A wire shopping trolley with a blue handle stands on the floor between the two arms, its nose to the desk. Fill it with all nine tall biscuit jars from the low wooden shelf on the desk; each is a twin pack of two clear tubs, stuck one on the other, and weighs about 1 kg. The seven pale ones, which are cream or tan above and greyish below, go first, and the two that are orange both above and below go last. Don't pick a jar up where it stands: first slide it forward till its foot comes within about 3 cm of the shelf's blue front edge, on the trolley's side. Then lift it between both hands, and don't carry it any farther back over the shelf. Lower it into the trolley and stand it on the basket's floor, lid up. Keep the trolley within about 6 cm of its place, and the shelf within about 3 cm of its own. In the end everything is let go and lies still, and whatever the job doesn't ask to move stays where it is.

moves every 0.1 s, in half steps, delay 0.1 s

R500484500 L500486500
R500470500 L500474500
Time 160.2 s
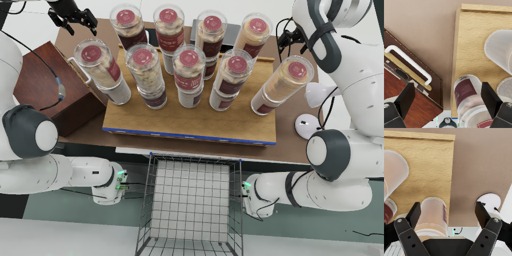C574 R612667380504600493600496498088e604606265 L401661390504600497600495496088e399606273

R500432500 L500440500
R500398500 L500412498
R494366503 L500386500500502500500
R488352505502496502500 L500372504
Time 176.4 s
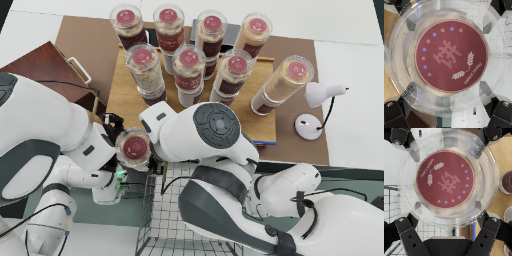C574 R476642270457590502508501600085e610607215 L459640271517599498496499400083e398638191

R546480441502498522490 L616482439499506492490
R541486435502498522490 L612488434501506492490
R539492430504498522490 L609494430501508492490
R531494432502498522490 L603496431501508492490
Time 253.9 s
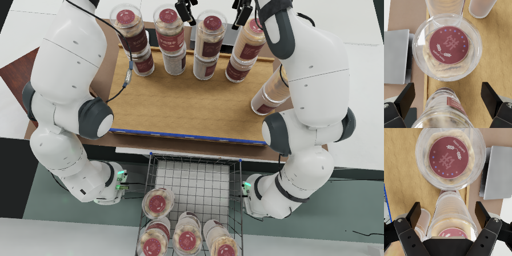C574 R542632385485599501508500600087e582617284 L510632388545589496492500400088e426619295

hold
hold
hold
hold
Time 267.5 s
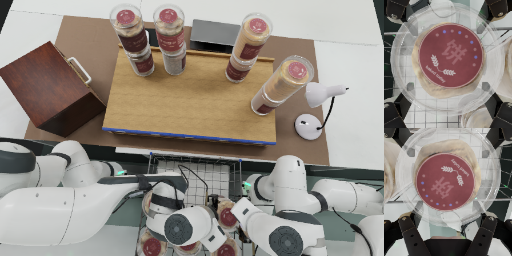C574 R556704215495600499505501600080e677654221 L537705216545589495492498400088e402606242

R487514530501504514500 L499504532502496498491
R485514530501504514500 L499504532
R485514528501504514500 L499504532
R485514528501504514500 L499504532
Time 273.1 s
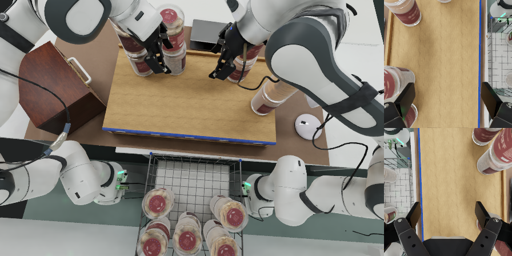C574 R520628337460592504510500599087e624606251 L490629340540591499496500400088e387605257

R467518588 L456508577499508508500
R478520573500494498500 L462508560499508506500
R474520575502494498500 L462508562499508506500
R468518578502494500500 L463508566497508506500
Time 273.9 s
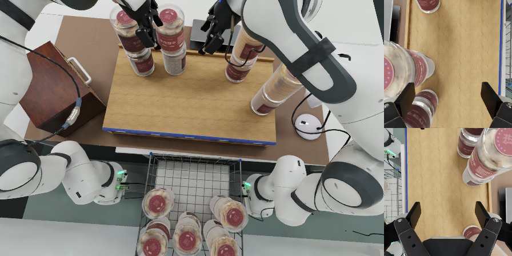C574 R512629359454589504510501599087e603604258 L481631363536593501496503400088e396605266

R471520586502494498500 L465502570494508501500
R483522570501494494500 L471502553494508499500
R484526578503496492500 L474502559494510499500
R483526582501496494500 L474502561494510499500
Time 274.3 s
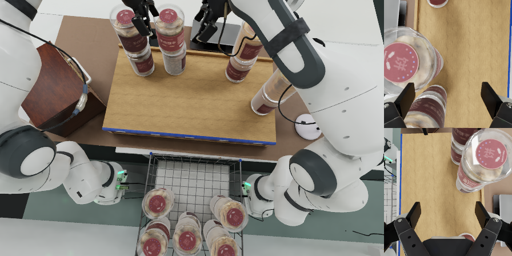C574 R507628369451587504509501600087e589607263 L477631373534594501497503400088e402606272

R485524586502496496500 L471502565494508499500
R492526579501496494500 L472502559494508499500
R493528571501496494500 L475500551494508499500
R492524559501494494500 L478500543496508498500
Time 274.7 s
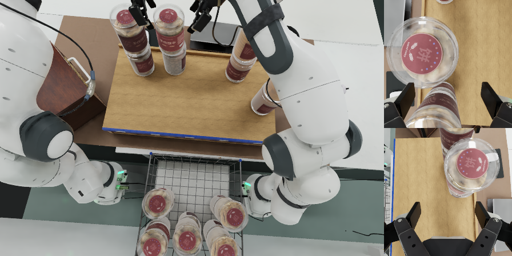C574 R503629379450586505510500600087e578613271 L474632383534594500496502400088e408608279

R495520549500494496500 L480498534496508498500
R500518542500496496500 L481498526496508496500
R504518536 L482498520496508496500
R505518530 L482498516496508496500
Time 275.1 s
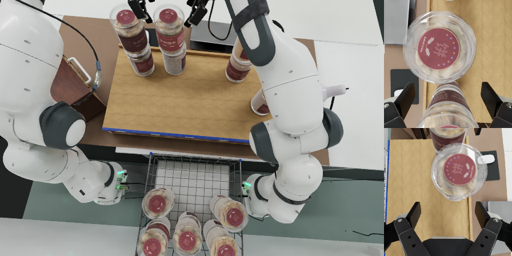C574 R500630386450587505509500600087e573618279 L473632390533595500496502400088e413610285

R505518528 L481498512496508496500
R505518526 L481498512496508496500
R507518527 L481498512495508494500
R507520523 L483498508495508494500
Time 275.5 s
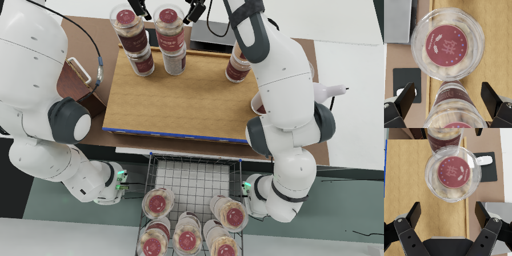C574 R499630388450587505508499600087e572622284 L472632393532595501496502400088e414612288

R510520519 L484498504493508495500
R509518513 L486498498494508497500
R511516509 L487498495496508496500
R511514505 L487498495496506496500
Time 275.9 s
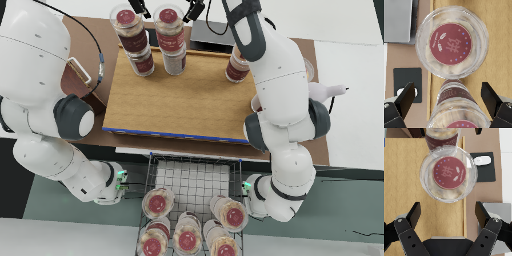C574 R499630390451587505507498600087e572624287 L471632394532595500495501400088e415613290

R511514505 L487500493495506494500
R511514505 L487500495495506494500
R507510505 L490500497
R502506502 L496500498
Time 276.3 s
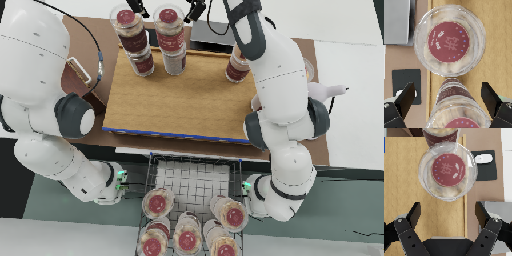C574 R500632391451587504508500600087e572625289 L470632393534594498493500400088e415613291

hold
hold
hold
hold
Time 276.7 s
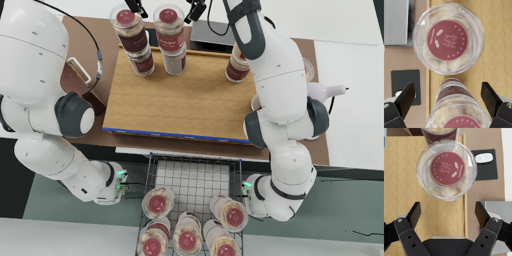C574 R501632391452587504508500600087e572625289 L469632393535594497492499400088e415613291

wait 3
R500518500 L500518498
R500536500500498498500 L500536498
R496562500 L506564497
R498578500502498496500 L512578497
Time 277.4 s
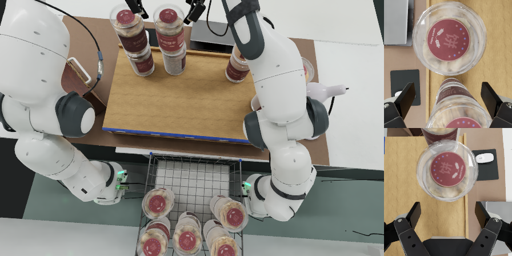C574 R500634391451587503508501600087e571625288 L470634394534594496492499400088e415614291

R504568498 L509568489
R501558490 L512556479
R501542486 L511542475
R501534486 L511534473506502503500
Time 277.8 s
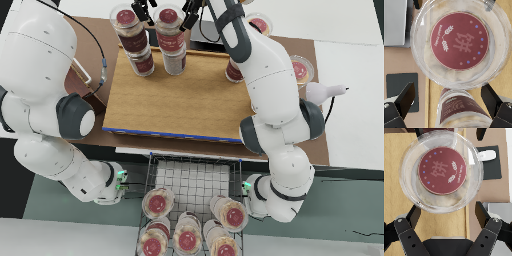C574 R496644393453588503509501600087e568625286 L473644396536593495493498400088e415613290

R507524487 L505524475507502505500
R503516490 L505516475505500506500
R499510492 L508508479504500504500
R495506494504496500500 L510506483504500504500
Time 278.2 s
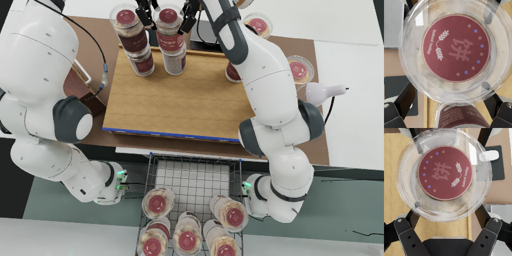C574 R494647392453588502509502600087e567624284 L475647395536593495492498400088e415612288

R489506495504496500500 L514506482504498504500
R486506498 L518504484504498504500
R480506498 L522504484504498504500
R482504502 L519504486504498504500
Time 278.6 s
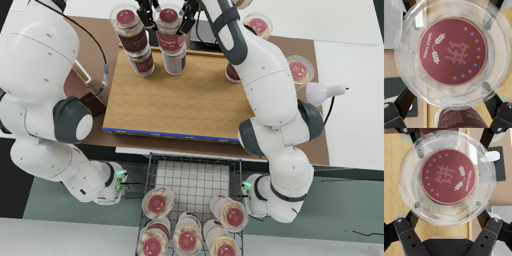C574 R493647392452588502508502600088e567624284 L477647394535593495491498400088e415612288

R486504501 L517504488504496504500
R486504501 L515504488504496504500
R486504501 L515504488504496504500
R486504501 L515504488504496504500
R486504501 L515504488504496504500
R486504503 L515504488504496502500
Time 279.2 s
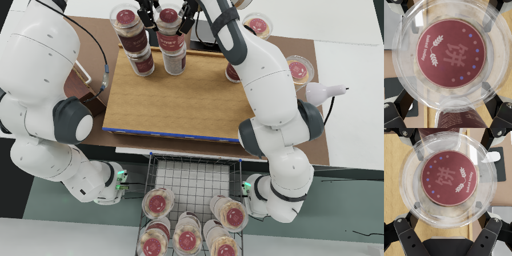C574 R493647392452588502508502600088e567624284 L477647394534594495491499400088e415612288

R488504503 L515504490
R488502501 L513502493
R490502501 L508502497
R490502501 L508502497
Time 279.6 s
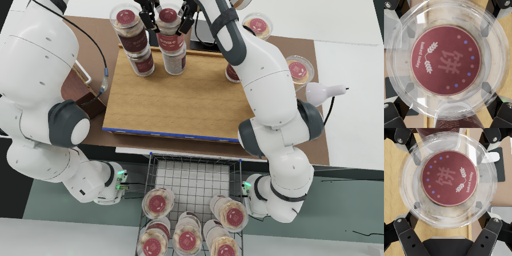C574 R492647392453588502508502600088e567625284 L478647393533594497492500400088e414611286

R490502501 L508502497
R490502501 L508502497
R490502501 L508502497
R490502501 L508502497
R490502501 L508502497
R490502501 L508502497
R490502501 L508502497
R490502501 L508502497
R490496501504498498490 L508496497500498500490
R488490501504498498490 L510490497500498500490
R487486491502498500490 L509486487498498500490
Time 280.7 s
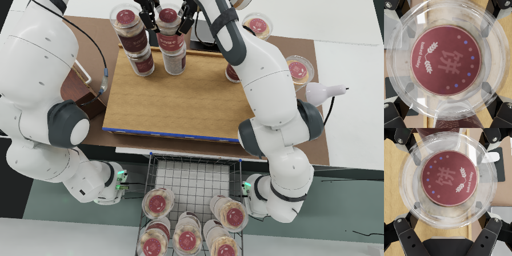C574 R492647392453588502508501600088e567625284 L478647393534594497492500400088e414611286

R488482479 L508480477
R485482455498500500490 L507480453496498498490
R483482433 L505482429494498499490
R482482405 L504482403494500497490
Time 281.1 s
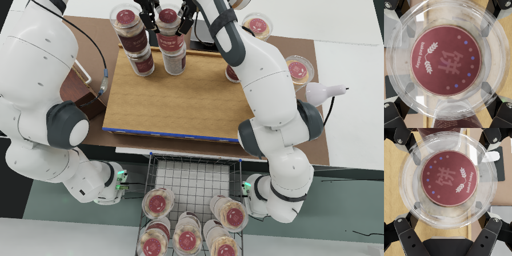C574 R492647391455589503508501600087e567624283 L477647392532595498492500400087e413610284

R482482383495500507490 L505482381493500495490
R482484387493500509490 L510482386493500493490
R484484383493498513490 L511484380493500491490
R486484383496498515490 L514484382495500490490
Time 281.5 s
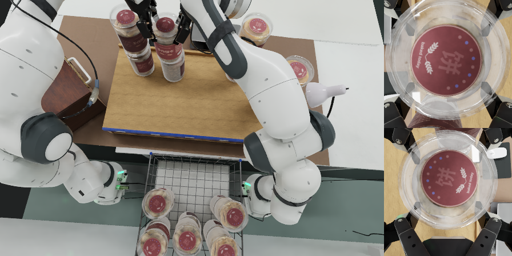C574 R491647380458591503508500600087e569617273 L475647381530595496493499400087e407607276

R487484393498500514490 L514484390497500490490
R486484387496498515490 L514484384497500490490
R486486383496498517490 L513484380497500492490
R484486391496498517490 L514484390497500492490
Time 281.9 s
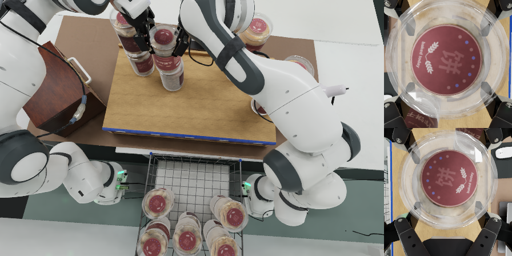C574 R490647367459591503508500600087e578610264 L474647368531595496493498400086e397605267

R484486387496500517490 L514486386497500492490
R484486383496500517490 L514486382497500492490
R484484391496500515490 L514486390497500492490
R484484387496500515490 L512486386497500492490
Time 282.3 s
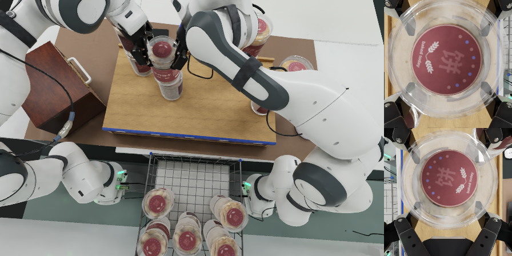C574 R489647354459591503508500600087e591605259 L473647355531595496493498400086e389605258

R484486385496500515490 L512486384497500492490
R483484395498500514490 L513486394499502494490
R482484391498500514490e586496477 L512484390499502494490
R484484389498500514490e582500475 L512484388499502494490
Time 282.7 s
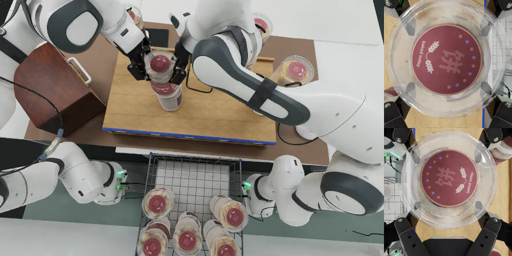C574 R488647340459591502507501600087e602604257 L472647341531595495493497400086e381607250

R485484397498500514490 L513484396499502494490
R485484395498502514490 L515484394499502494490
R485484393498502514490 L515484392501502494490
R485484401498502514490 L516484402499502494490
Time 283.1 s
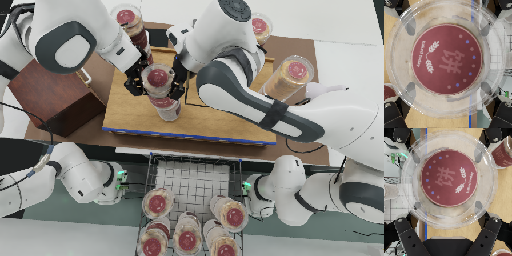C574 R487647327458591502507501600087e610604253 L471647327531595495494497400086e374610242

R485480399498502514490 L517480400499502494490
R483476399497502512490 L517476398499504492490
R483450415497504512490 L527450413499504492490
R481426432497504512490 L535426430499504490490
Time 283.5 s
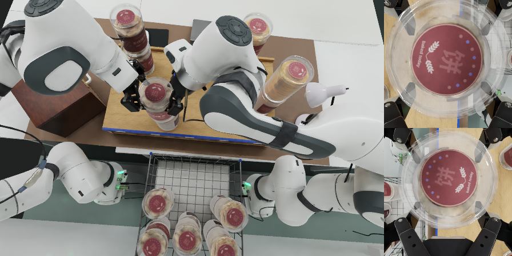C574 R486647314458591501506501600086e616604251 L470647315530595496494498400086e368614236

R497418436499504512490 L555418434499502488490
R513418434499504510490 L577418431499502488490
R515432448499504510490 L579432445497502488490
R526448441497504508490 L590446438497504488490
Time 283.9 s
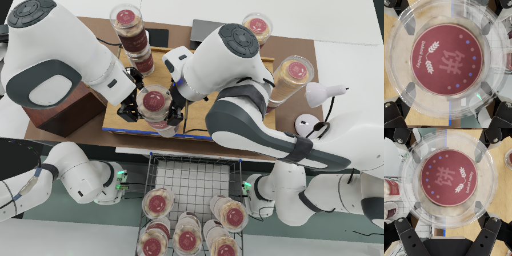C574 R487641305458591502506501600086e620604249 L471641306529596497494499400086e366615233

R533462436497504510490e560514474 L598460433497504488490
R530472441499504510490e558514474 L594468438497504488490e529486507
R537476436499504510490 L603472433497504488490e531484507
R543478431499504510490 L609472428497504488490
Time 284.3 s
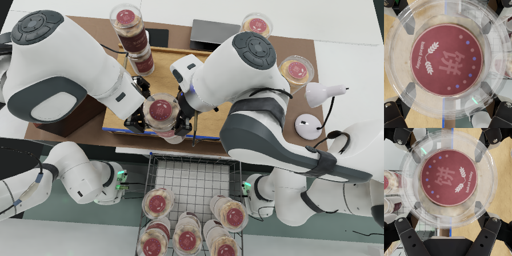C574 R493639296460592501506501600086e626606246 L477639297529596498494500400086e366615233

R540478439499504510490 L606474436497504488490
R544480437499504510490 L610476434497504488490
R547482435501504510490 L613476432497504488490
R544482439501504510490 L610476436497504488490
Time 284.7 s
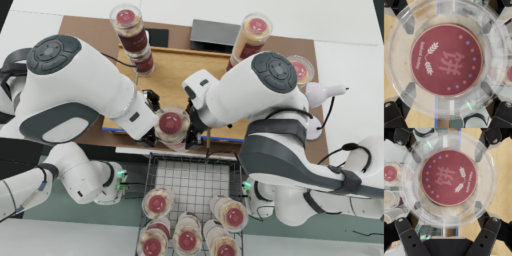C574 R501639287462593501505501600086e634608243 L485639287529596499495500400085e368615231

R543484433501504510490 L609476430495504488490
R541486429499504510490 L609478426495504488490
R535486434499504510490 L603478431495504488490
R533488428499504510490 L599478427495504488490
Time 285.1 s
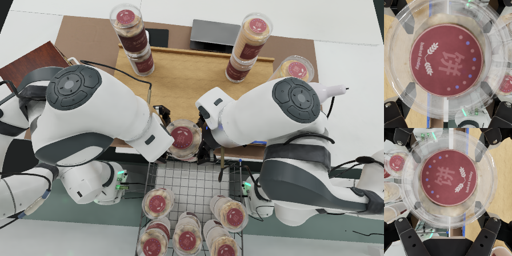C574 R509639276465593501505500600086e642612239 L493641277530595500495502400085e369615230

R530490422499504510490 L596480421493504489490
R523490429499504512490e548534475 L589478428493504491490
R520494425497504512490e545534473 L586484422491504491490
R518498420495502513490 L586486416489502491490
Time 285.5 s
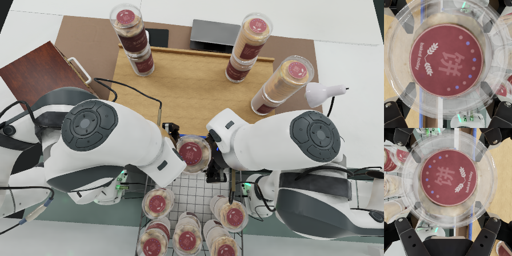C574 R516641265466594503506498600086e648616237 L499642266530595502494504400085e370615230

R511498434495502511490 L579486431489502491490
R507512435495502513490 L573500434489502491490
R501524436495502513490 L569514434489502491490
R495522450495502513490 L565510449489502489490
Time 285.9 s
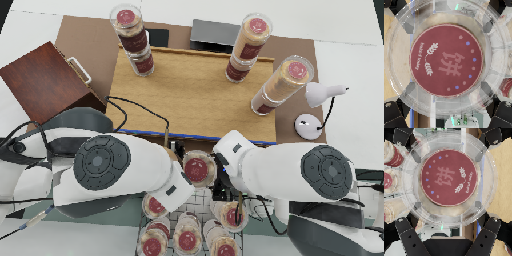C574 R519643255468595504506498600086e653620234 L503645256530595502494504400085e370615229

R489534453496502515490 L557524450489502489490
R481544454496502517490 L551534450489502489490
R476534464496502517490 L546522461489502489490
R474540461496500519490 L544530457489500487490
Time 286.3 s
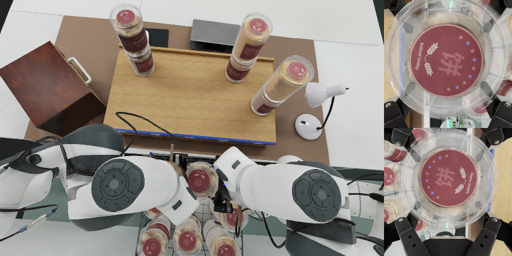C574 R522652248470595504507498600086e656622232 L504653249528596501493503400085e370615228

R471542457496500521490 L543532453490500485490
R470528463496500521490 L542520459490500483490
R469532459496500521490 L542524455490498483490
R469536455496498521490 L541528451490498483490
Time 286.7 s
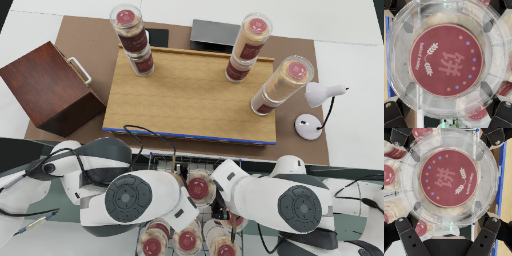C574 R521662242471596503507499600086e658624232 L504663243527596501493503400085e368616228

R470524463496498521490 L542514459490498483490
R470530461498500522490e521522492 L542520455492500483490
R469534457498500522490e521522490 L543526453492500483490
R470524465496500523490 L544514461490500483490
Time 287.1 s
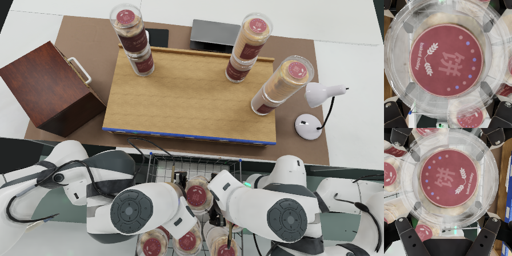C574 R521671236471596503507499600086e659625232 L504672237527596500493503400085e366618227

R470528463496500523490 L544520459490500483490
R470532463496500523490 L544524459490498485490
R471520469498498522490 L545512465492498483490
R471530471498498520490 L545520467492498483490
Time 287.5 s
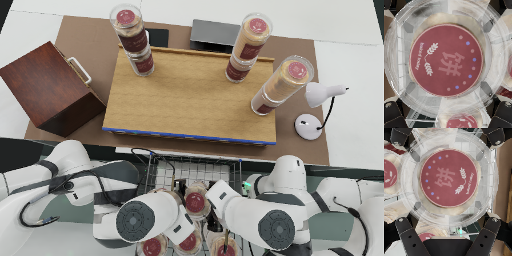C574 R520681230471596503507499600086e660626231 L503682231527596500493502400085e365619226

R471536473496500521490 L545528469490498483490
R472522481496500521490 L546512477490500485490
R472528487496500521490 L546518483490500485490
R473534489496500519490 L547522485491500487490
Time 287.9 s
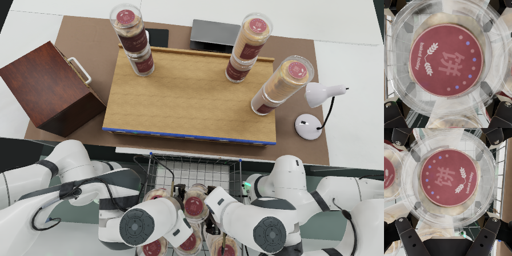C574 R520691226470595504507498600085e660626231 L503692227529596501493503400085e364619226

R475518491496500517490 L547508487491500487490
R475522491496500517490 L549512487491500489490
R475520491494500515490 L549512487489500489490
R475512491493500513490e499500494 L547504487489500489490
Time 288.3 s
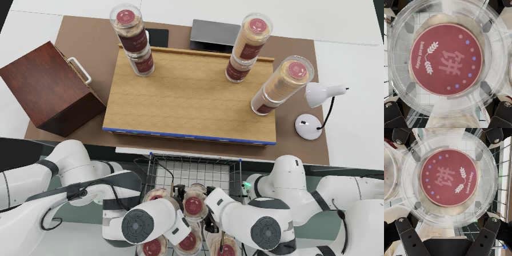C574 R520698226468595505507497600085e660626231 L503699227530595502493504400085e364619225

R479510490493500513490e501504494 L541502488489500491490
R483506492493500513490 L537496488489500491490
R485502494493500513490 L533494492489500491490
R485496496495500511490 L531488493489500491490
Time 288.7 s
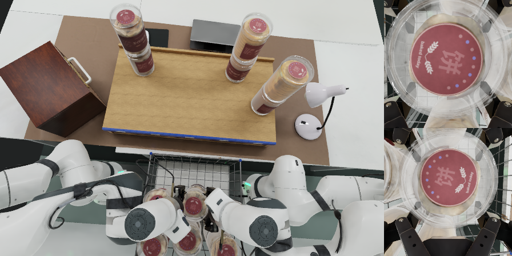C574 R520703225467594504507498600085e660627231 L503704226531595501493503400085e366618226

R489494495495500511490 L527486493489500491490
R493494495495500511490 L525486493489500493490
R497496494495500511490 L521488494491500493490
R501498494495498509490 L517490494491500495490
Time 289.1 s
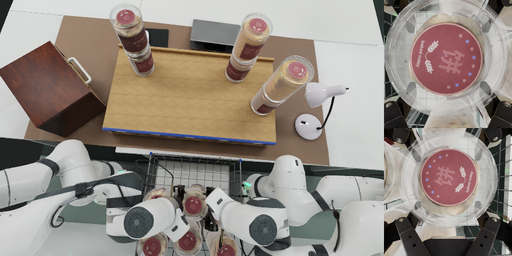C574 R520705225466594504507498600085e660627231 L503706226532595501493503400085e366618227

R505500493495498509490 L515492492491500495490
R505500493495498509490 L515492494491500495490
R505500493495498509490e524526499 L513492495491500495490
R505500493495500509490e524526499 L513492495492500497490
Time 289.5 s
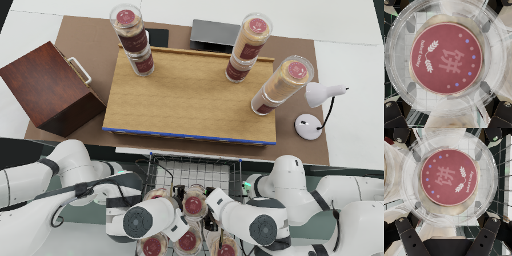C574 R520705225466594504507498600085e660627231 L503706226533594501493503400084e365618227

R503500494495500509490 L513492495490500497490
R504500496493500509490 L513492495490500497490
R504500496493500507490 L514492497490500499490
R504500496493500507490 L514492497490500499490
